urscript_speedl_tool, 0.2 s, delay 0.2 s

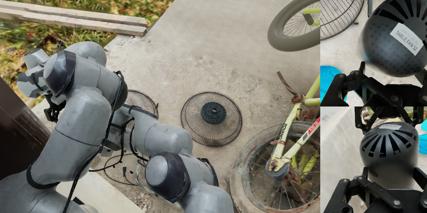R -363 1042 483, -83 41 36, 51 33 79, 86. L -435 1046 535, 18 91 -38, -48 -26 -84, 88. Camera 1141, 0 87 50, 100 0 0

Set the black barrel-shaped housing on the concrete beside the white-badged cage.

speedl(in_tool([-0.015, 0.007, -0.036, 0.01, 0.02, -0.02]), a=5) # right
rq_move(9) # right
speedl(in_tool([-0.050, -0.011, -0.025, 0.00, 0.00, 0.00]), a=5) # left
rq_move(1) # left
